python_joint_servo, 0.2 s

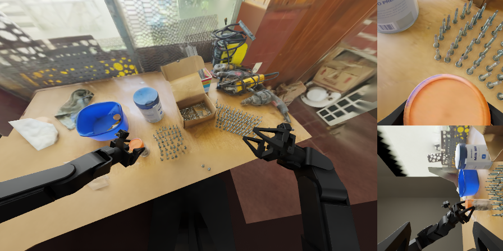R joints 25 15 -20 -127 -113 -16 63, 363 -183 252, 54 84 1, 1 1 -100, 64. L joints 0 -70 -56 123 49 23 -14, 380 256 101, 60 -38 -70, -53 -85 0, 62. Torso joints 60. Base. Camera 217 26 568, 50 -1 -87, -1 -100 1
right.servo_j([0.429, 0.266, -0.346, -2.224, -1.971, -0.284, 1.104])
right.gripper.move(0.064)
left.servo_j([0.003, -1.224, -0.976, 2.148, 0.859, 0.397, -0.251])
left.gripper.move(0.062)
torso.move(0.060)
base.move(0.000, 0.000, 0.000)

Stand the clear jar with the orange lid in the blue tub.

right.gripper.move(0.065)
left.servo_j([0.008, -1.254, -0.969, 2.191, 0.882, 0.412, -0.284])
left.gripper.move(0.021)
